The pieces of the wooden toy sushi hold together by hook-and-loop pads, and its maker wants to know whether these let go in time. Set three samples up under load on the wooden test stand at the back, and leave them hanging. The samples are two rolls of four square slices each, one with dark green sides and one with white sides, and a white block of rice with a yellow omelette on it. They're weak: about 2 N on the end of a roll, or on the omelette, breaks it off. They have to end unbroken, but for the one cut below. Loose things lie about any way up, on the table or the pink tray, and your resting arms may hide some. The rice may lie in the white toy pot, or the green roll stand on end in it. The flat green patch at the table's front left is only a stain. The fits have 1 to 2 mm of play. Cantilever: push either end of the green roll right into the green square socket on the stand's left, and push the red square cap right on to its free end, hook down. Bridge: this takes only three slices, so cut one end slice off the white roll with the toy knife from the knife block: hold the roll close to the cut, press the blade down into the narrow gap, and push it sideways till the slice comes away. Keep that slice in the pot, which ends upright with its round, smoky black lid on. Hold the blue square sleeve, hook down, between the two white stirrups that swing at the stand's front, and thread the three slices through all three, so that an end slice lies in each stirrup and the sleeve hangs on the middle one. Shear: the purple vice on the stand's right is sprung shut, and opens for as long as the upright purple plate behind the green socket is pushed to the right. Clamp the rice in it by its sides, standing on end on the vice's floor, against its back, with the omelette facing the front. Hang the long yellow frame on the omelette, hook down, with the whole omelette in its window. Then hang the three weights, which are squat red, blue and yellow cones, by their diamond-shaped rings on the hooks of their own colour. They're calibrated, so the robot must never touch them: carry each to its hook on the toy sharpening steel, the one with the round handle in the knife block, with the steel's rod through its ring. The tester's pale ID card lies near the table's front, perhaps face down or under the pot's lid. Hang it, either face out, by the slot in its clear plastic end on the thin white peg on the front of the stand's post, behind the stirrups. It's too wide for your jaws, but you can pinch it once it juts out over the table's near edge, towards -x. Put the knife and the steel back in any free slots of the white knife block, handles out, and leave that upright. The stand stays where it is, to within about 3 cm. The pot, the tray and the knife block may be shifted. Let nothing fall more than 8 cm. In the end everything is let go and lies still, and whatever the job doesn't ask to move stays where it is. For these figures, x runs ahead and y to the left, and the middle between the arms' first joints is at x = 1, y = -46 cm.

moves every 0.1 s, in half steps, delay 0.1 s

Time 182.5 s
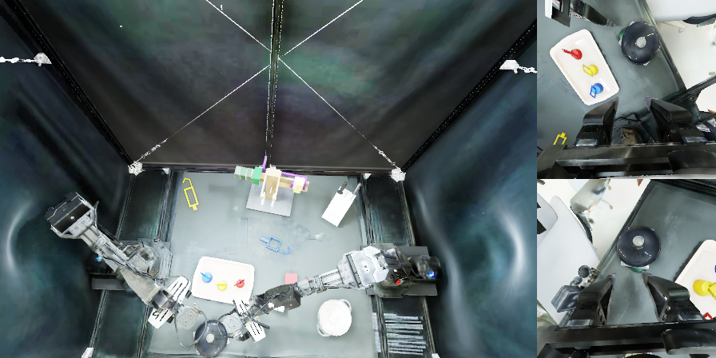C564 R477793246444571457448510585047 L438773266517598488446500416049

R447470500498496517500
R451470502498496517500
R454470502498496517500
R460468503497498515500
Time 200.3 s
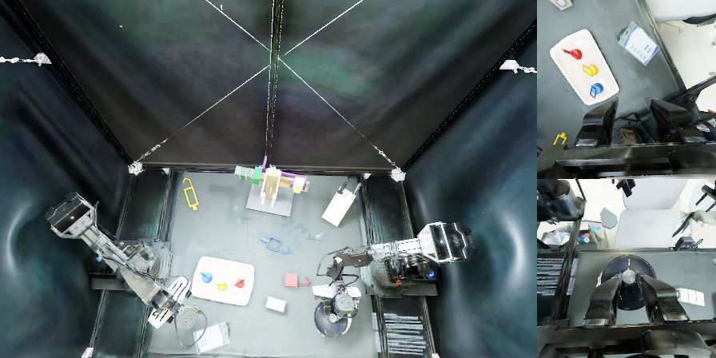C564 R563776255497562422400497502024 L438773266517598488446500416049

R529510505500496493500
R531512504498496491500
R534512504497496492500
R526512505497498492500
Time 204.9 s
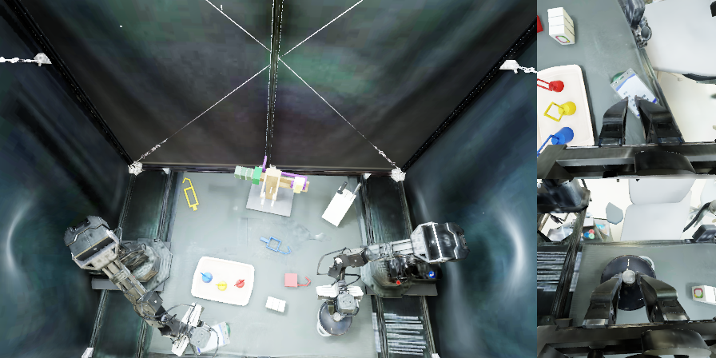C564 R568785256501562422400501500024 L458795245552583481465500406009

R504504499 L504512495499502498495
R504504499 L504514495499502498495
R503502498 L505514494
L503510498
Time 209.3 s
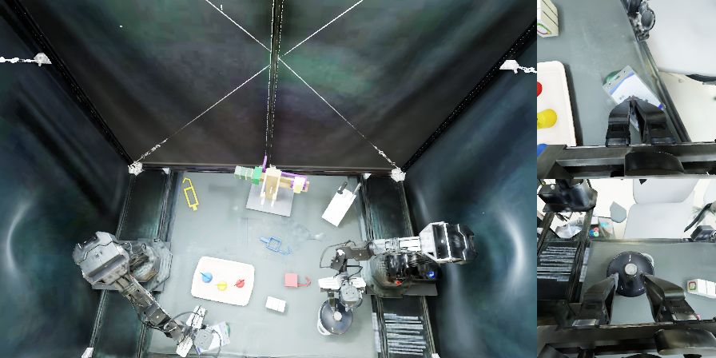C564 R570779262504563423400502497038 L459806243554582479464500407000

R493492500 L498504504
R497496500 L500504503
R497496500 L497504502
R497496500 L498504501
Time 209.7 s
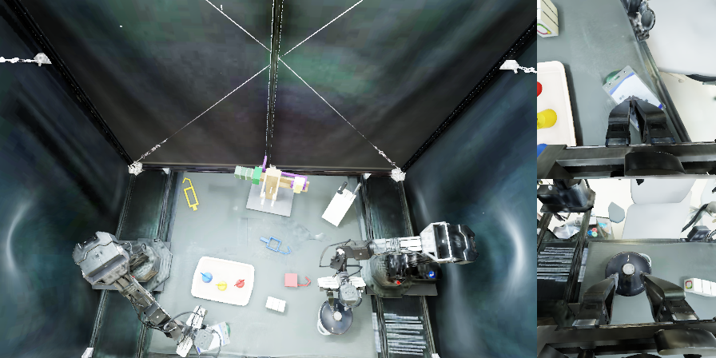C564 R569779263502563423400501498038 L459806243554582479464500407000

R497496500 L500504503
R497496500 L500504503
R497496500 L500504503
R497498500 L498504501
R497498500 L498504501
R497498500 L498504501
R497498500 L500504503
R481492475500504503494 L508506504
R464488450501508504494 L517508502
R466488443502506506490 L520506503
R467496437502506506493 L528504504
R460504435500510507500 L532506506
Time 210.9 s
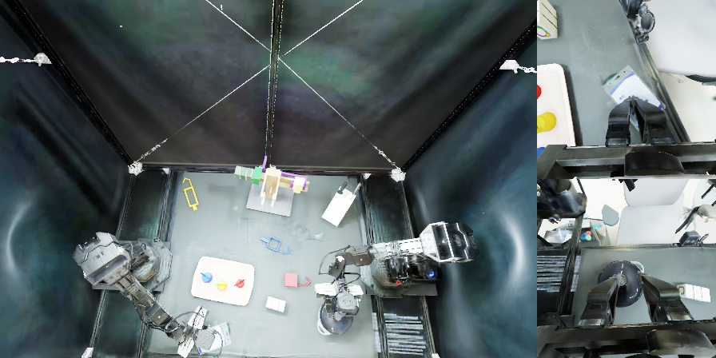C564 R564777256497564423400499503029 L461806242554582478463499407000

R456508426502510509500 L535506506
R471506449501506504500 L526506508
R472512451504508505500 L527506509
R461520446505512506500 L532506508
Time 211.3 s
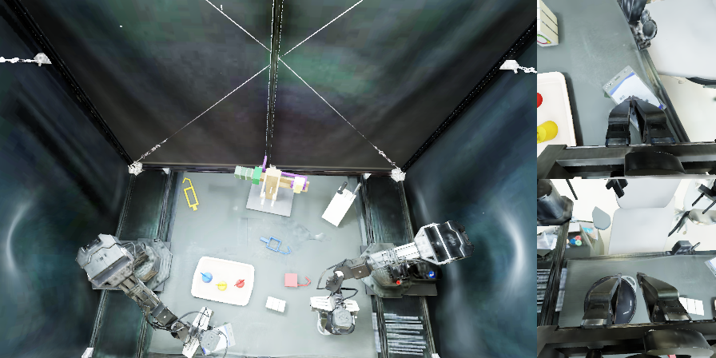C564 R558778246490564424401494508027 L465806242554581478463499407000

R458526432506510508500 L537506509
R473518448503506508500 L530506510
R472522451505508506500 L530506510
R464530447508510507500 L533506510
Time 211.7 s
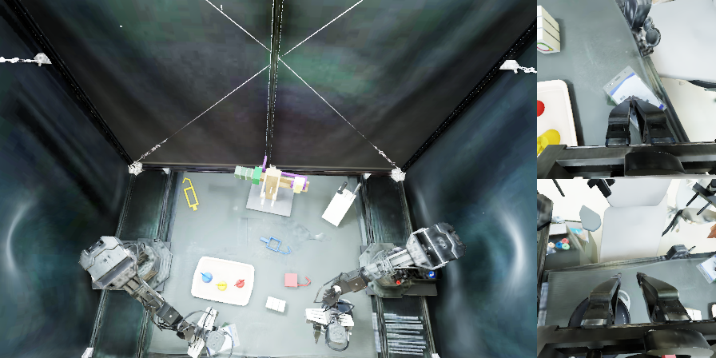C564 R551782237483566427402490514027 L469806241554581478463499407000

R460536435509510508500 L537506509
R474526449508504507500 L530506510
R474528452508506507500 L530506510
R467534447510508507500 L534506512
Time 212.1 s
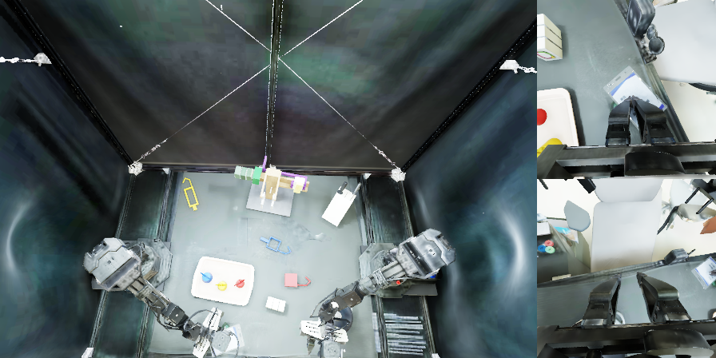C564 R545787228476569431403486520027 L473806241554581478463499407000

R463540438512510509500 L539506511
R478528451508506507500 L530506512
R475528454508506507500 L531506511
R465532448510510510500 L534506512
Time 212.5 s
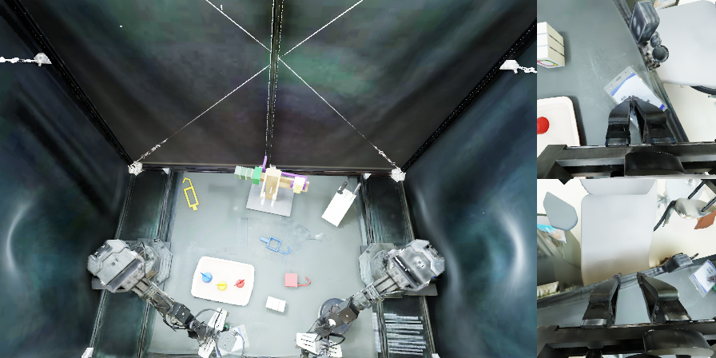C564 R540793220470571437405482524027 L478806241554581478462499407000

R463540438511510511500 L539506511
R479524453506506508500 L530506512
R478526454506506508500 L530506512
R468532452509510511500 L535506513
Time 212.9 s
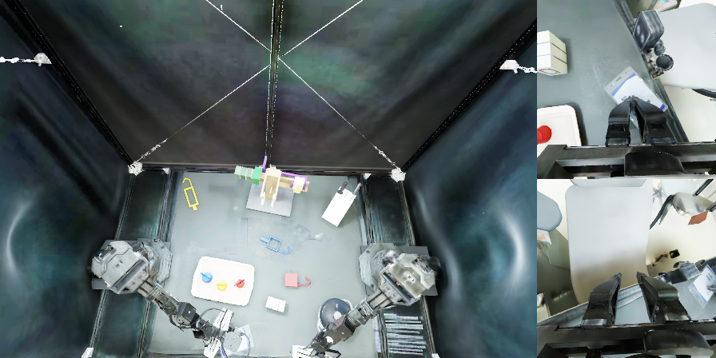C564 R534800212464573443407476529027 L482806241554581478462500407000

R464538447510512513500 L540506512
R468540442511510514500 L544506512
R465542441511512517500 L548506514500494503500
R472530456508510514500 L540506512
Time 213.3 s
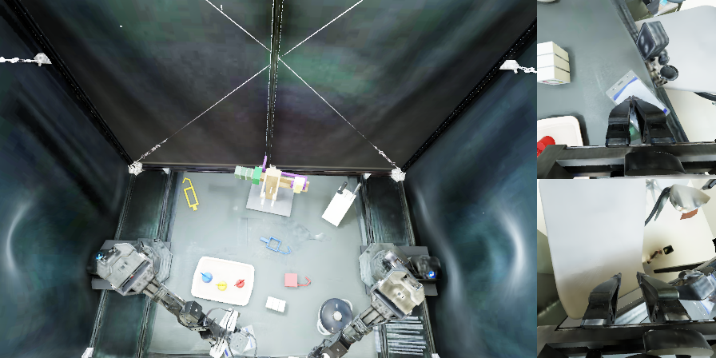C564 R528809204455574451411469535027 L488806241554581478462500408000

R474524459508508517500 L543506513500494503500
R472522463507510520500 L548506514
R473520465509510521500 L554506514500494503500
R478516469510508520500 L558506516500494503500
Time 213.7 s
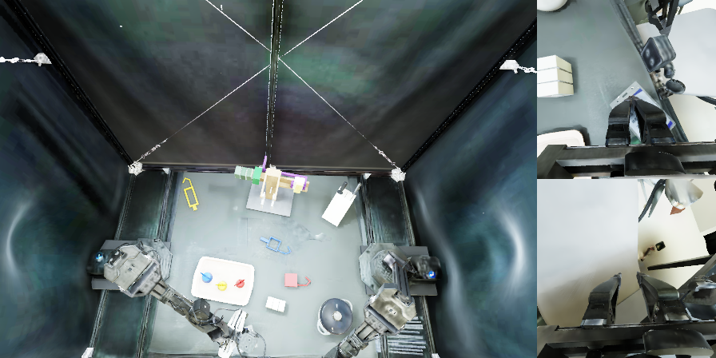C564 R522816199445573459417461540027 L495806240554581478462500408000

R482510473510508520500 L558504516498494501500
R483506478509508518500 L557504515498494501500
R487502480507508520500 L557504515500494500500
R488496481509508521500 L558502513501494502500
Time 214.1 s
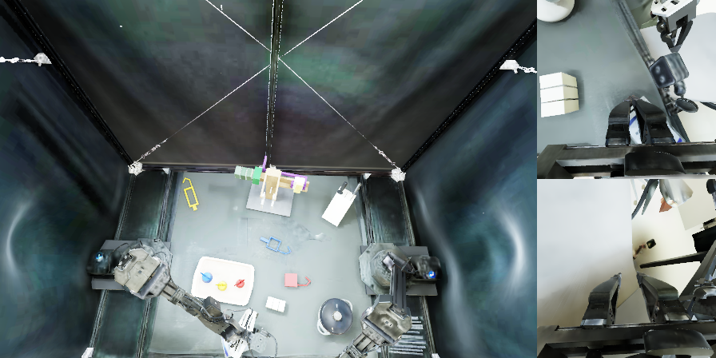C564 R519821196436570467424451543027 L503806241553582478462500408000

R493494485510506520500 L558502513
R493490485510506520500 L558502513
R495486486510506520500 L557502512
R499486488510506520500 L557502515
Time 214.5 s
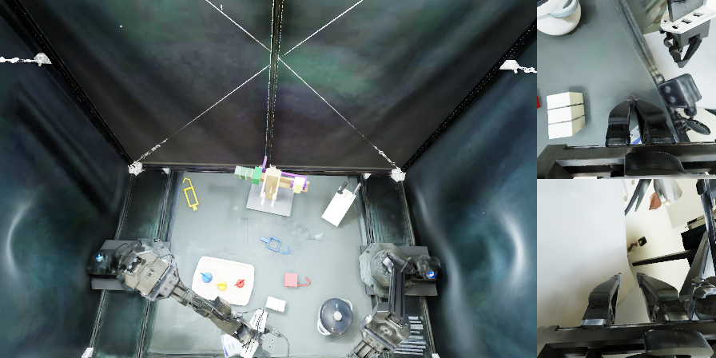C564 R517823196428565476432441543027 L512806240553582479462500407000

R500484490510506520500 L557502515
R501482492512506519500 L557502515
R501478492512506519500 L549502515
R504476492512504519500 L544502514
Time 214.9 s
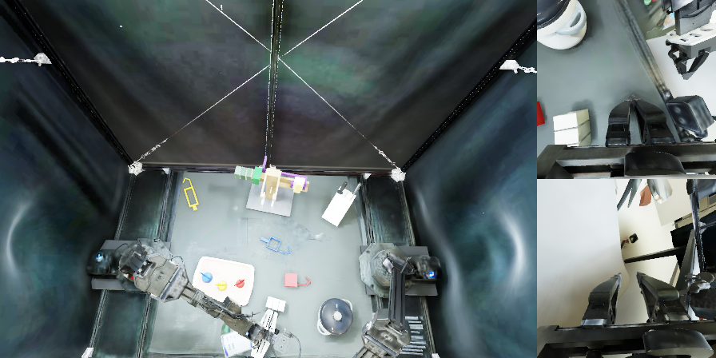C564 R517824196421560484440432542027 L521806240554582479463500407000

R507476492512504519500 L528502514
R507474492512504519500 L515502513
R508472494512506519500 L510502513
R509472496512506519500 L508502514
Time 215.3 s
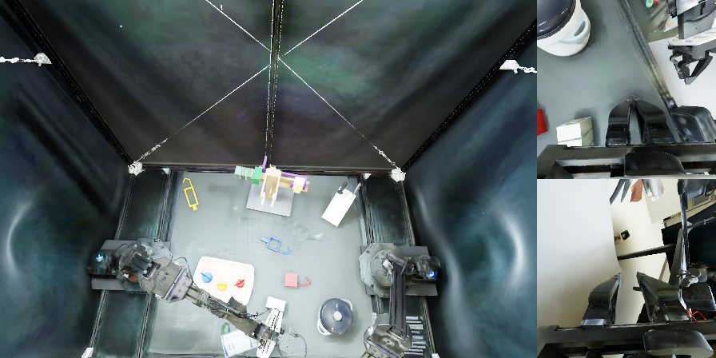C564 R518823198416554493448424539027 L524807240553582479463500407000

R511468494512506519500 L508500514
R511468494512506519500 L507502515
R512466493512506519500 L507502515
R514466495513506517500 L507502515
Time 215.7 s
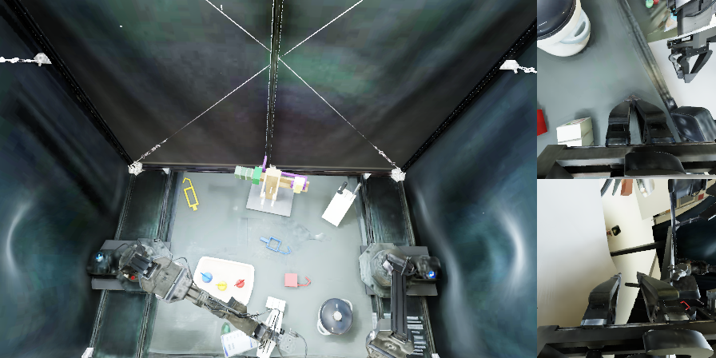C564 R519821199412547502457417535027 L524807240554582479463500407000

R514466495513504517500 L507502515
R514466495513506517500 L507502515
R515464496513506517500 L507502515
R516464498513506517500 L507502515
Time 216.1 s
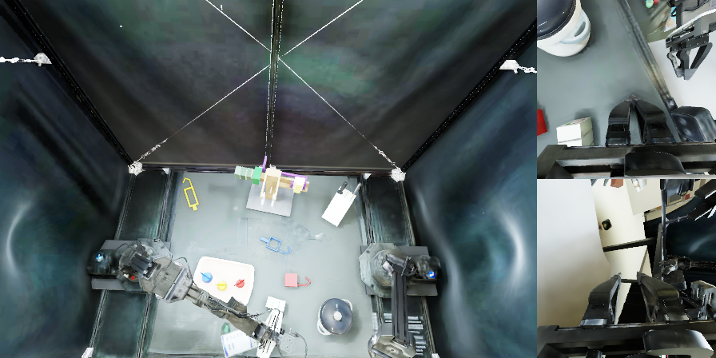C564 R521819201409539510465411529027 L524807240554582479463500407000

R516462498512506516500 L507502515
R516464498512508516500 L507502515
R516462495512508516500 L507502515
R518464497513508517500 L507502515
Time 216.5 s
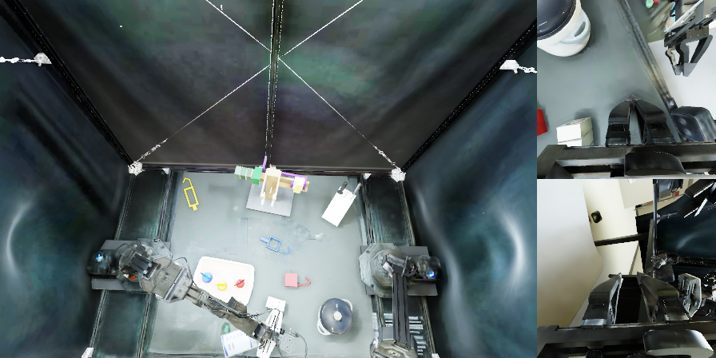C564 R523816203407532519473407523027 L524807240554582479463500407000

R518462497513506517500 L507502515
R518460497512506516500 L507502515
R518460497512508516500 L507502515
R518460497512508516500 L507502515
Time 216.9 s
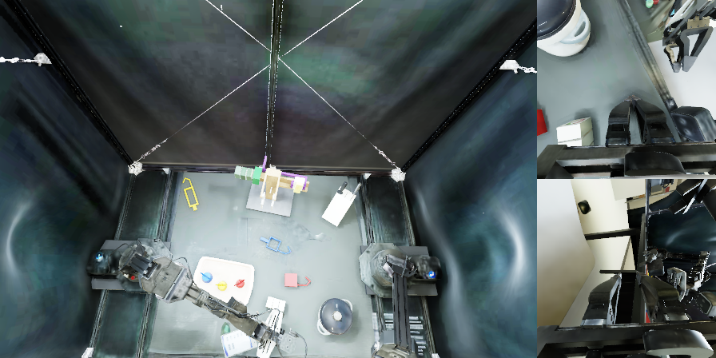C564 R526814205407523527481403516027 L524807240554582479463500407000

R519460498512508519500 L507502515
R519460498511508517500 L507502515
R518462497511508517500 L507502515
R516464495509506516500 L507502515
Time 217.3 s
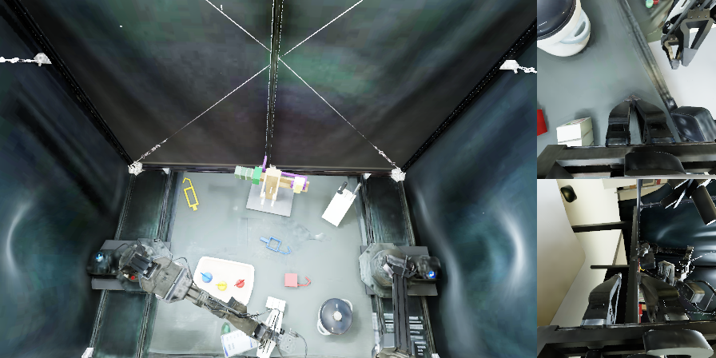C564 R528810207407514535489401509027 L524807240554582479463500407000

R514466495508504514500 L507502515
R512466493507502512500 L507502515
R514464492507502512500 L507502515
R514464492508502514500 L507502515
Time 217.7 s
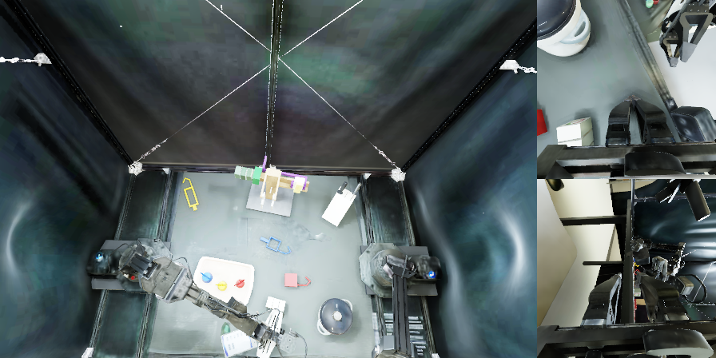C564 R530808208409507540494400504027 L524807240554582479463500407000

R513470490506500511500 L507502515
R507474487502498509500 L507502515
R506476485500496507500 L507502515
R506476485499496506500 L507502515
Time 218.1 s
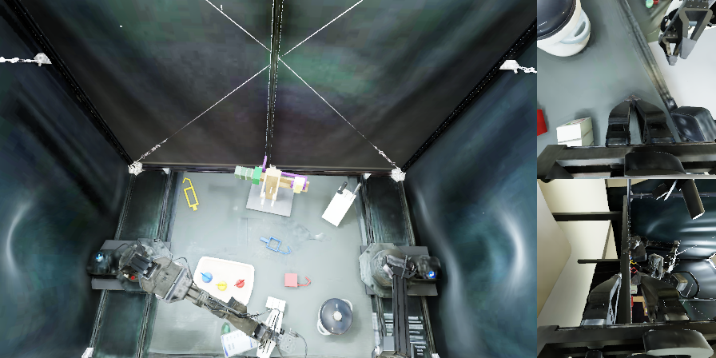C564 R531807209409503542497400501027 L524807240554582479463500407000

R505476484499496506500 L507502515
R503476485499496506500 L507502515
R505476486499496506500 L507502515
R505476486499496506500 L507502515
R505476486499496506500 L507502515
R505476486499496506500 L507502515
R505476486499496506500 L507502515
R505476486499496506500 L507502515
R503480488 L507502515
R501482492 L507502515
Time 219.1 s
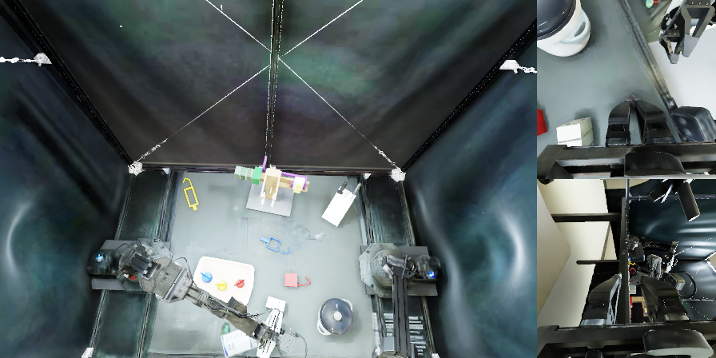C564 R531806208409502541498400500027 L524807240554582479463500407000

R501484494 L507502515
R499486496 L507502515
R499486496 L507502515
R499486496 L507502515
R499486496 L507502515
R499486496 L507502515
R500488497 L507502515
R500490497 L507502515
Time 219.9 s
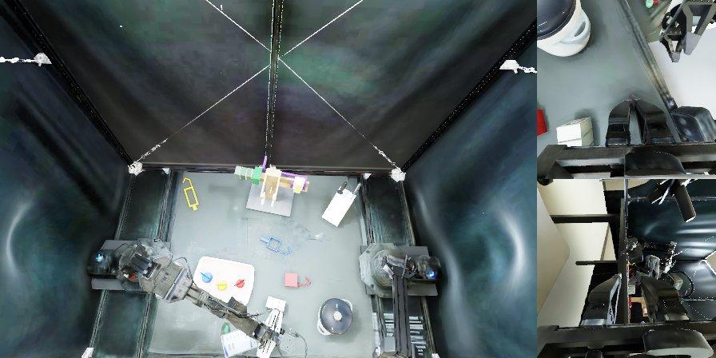C564 R531806207409501540499400500027 L524807240554582479463500407000

R500494497 L507502515
R500494500 L507502515
R499496498 L507502515
L507502515
R499496498 L507502515
R499496498 L507502515
R499496498 L507502515
L507502515
L507502515
L507502515
L507502515
L507502515
L507502515
L499486516
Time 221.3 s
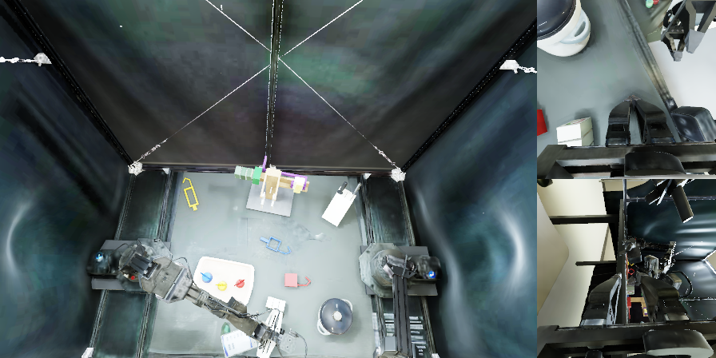C564 R531805207408501540499400501027 L524807240553582479463500407000

L494470515
L469462512
L449458506
L435458497
L426458486497502492500
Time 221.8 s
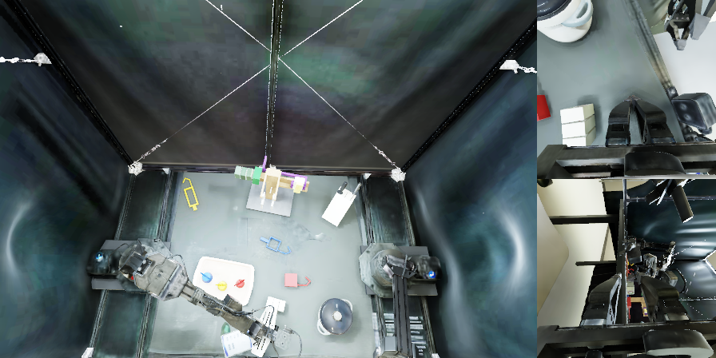C564 R531805207408501540499400501027 L517807244551584482465501406000

L447458483496502491500
L447458483496504491500
L440460488496502491500
L449462486497502492500
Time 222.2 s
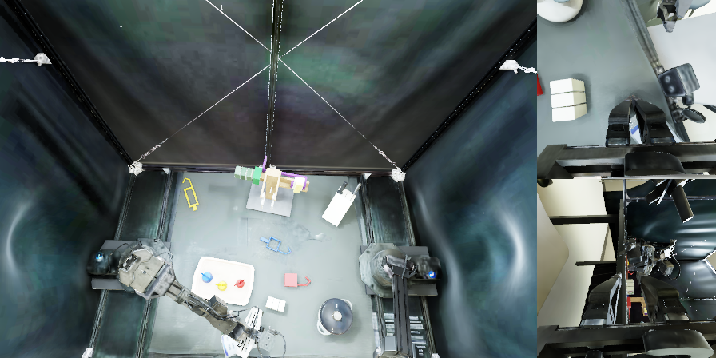C564 R531805207408501540499400501027 L505806243551584482466500406000

L447464483497504492500
L447466487497504492500
L447468487497504492500
L456472488497504492500
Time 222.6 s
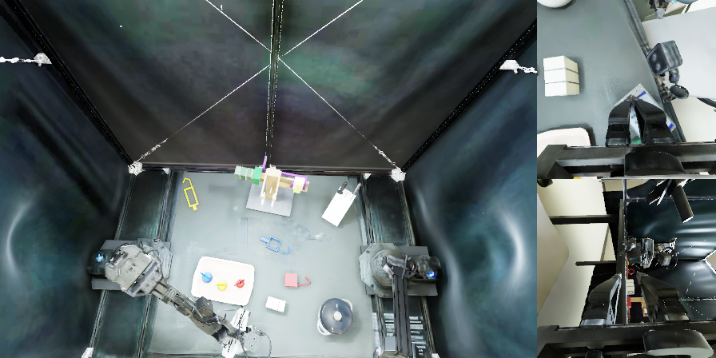C564 R531805207408501540499400501027 L494804242551584481466500406000

L464476490497502492500
L473476491497502492500
L480478490498504494500
L486478491498504494500
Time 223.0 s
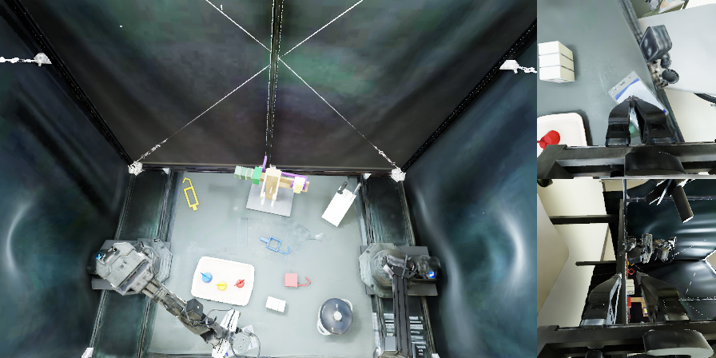C564 R531805207408501540499400501027 L487804241552584481466500406000

L491478492496502495500
L491480492496502495500
L491482492496502495500
L488484491496502495500
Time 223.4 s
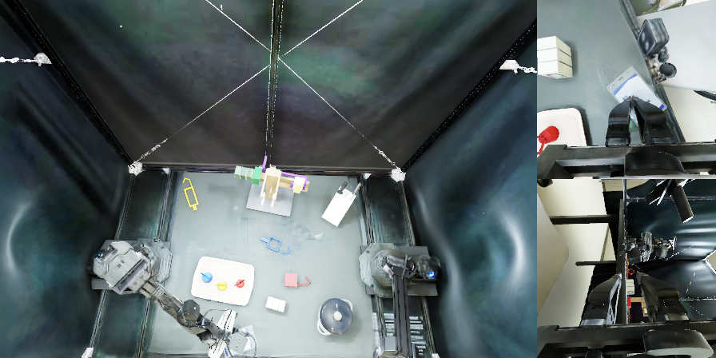C564 R531805207408501540499400501027 L484804241551584481465501406000

L490484490496502495500
L496480491495502494500
L501480492496502495500
L504478492496502495500
